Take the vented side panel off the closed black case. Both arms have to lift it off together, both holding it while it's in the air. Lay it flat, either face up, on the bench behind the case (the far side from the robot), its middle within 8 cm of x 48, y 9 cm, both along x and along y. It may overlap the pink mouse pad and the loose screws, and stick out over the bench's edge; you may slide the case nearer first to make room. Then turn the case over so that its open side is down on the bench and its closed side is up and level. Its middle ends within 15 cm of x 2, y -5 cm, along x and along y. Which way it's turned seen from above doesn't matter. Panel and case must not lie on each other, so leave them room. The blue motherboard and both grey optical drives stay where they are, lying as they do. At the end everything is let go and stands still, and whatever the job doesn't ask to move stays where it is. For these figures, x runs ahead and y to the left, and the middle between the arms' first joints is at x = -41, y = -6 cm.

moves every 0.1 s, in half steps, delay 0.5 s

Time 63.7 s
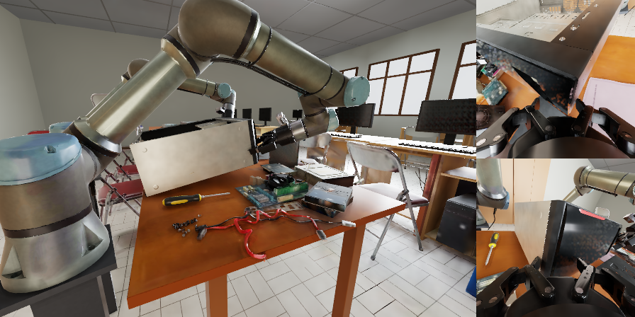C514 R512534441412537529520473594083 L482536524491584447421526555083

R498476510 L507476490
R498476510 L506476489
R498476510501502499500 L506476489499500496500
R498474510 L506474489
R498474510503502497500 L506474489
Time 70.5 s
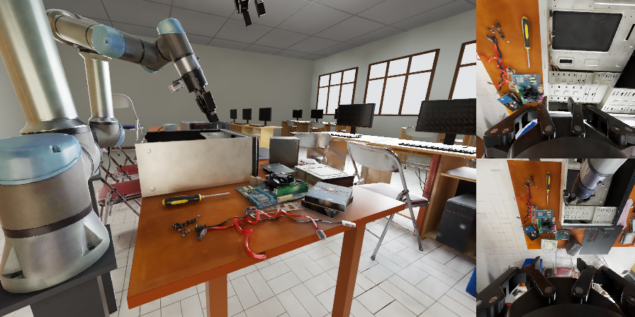C514 R515430416536591519461496592082 L480507427541590514461503592050

hold
L507512504500500500492
L511522506500500500492
L514528509500500500492
L511528509
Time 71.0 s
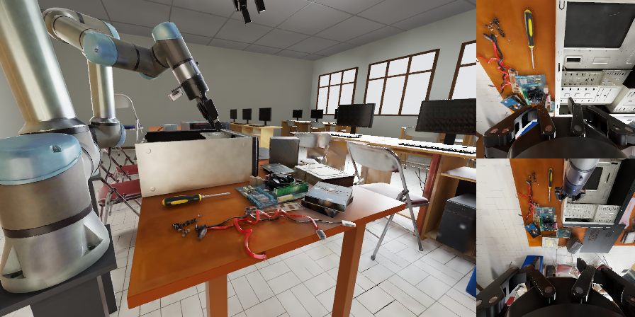C514 R515430416538591519461497592082 L483512420544588518462500593050

L510524507
L508522506
L508520506
L508520506
L507518504
L505516506
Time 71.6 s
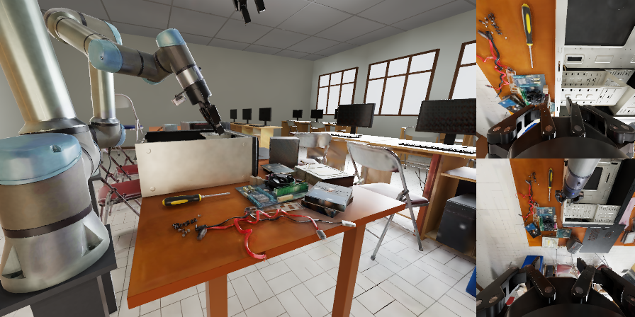C514 R515430416538591519461497592082 L485516421544588517462500593042

L505516506
L504512504
L503510503
L503510503
L504512504
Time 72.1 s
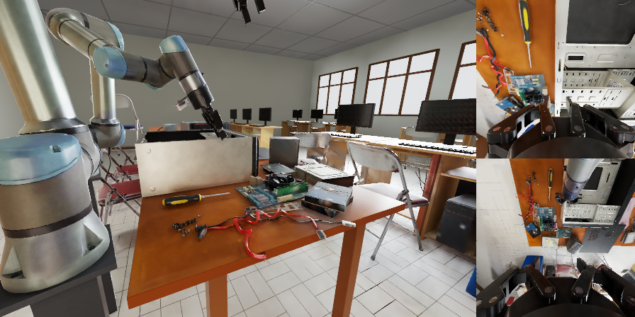C514 R515430416538591519460497592082 L487520422544588517462500593042

L504512504
L504510504
L503510503
L503508503
L503506503
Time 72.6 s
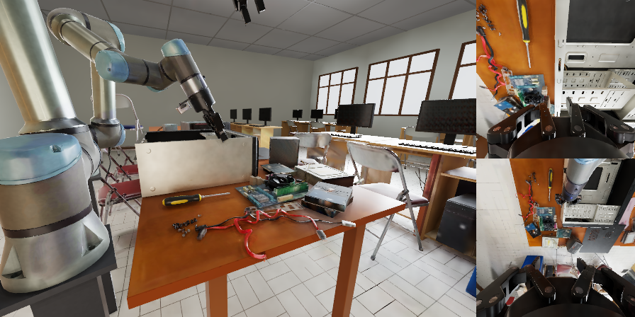C514 R515430416538591519460497592082 L487522422544588517462500593042

L503506503
L503508503
L504508502
L503508503
L503508503
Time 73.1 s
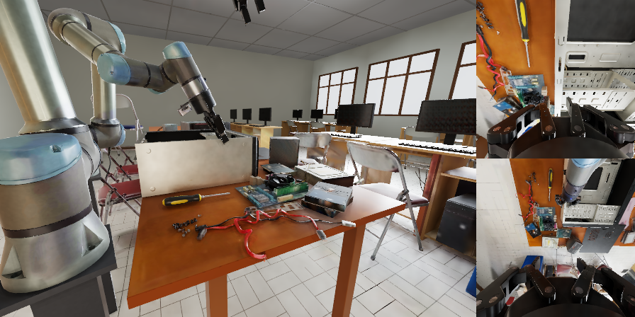C514 R515430416538591519460497592082 L488523423544588517462500593042

L503506503
L503508503
L503508503
L503508503
L501506501500500500460
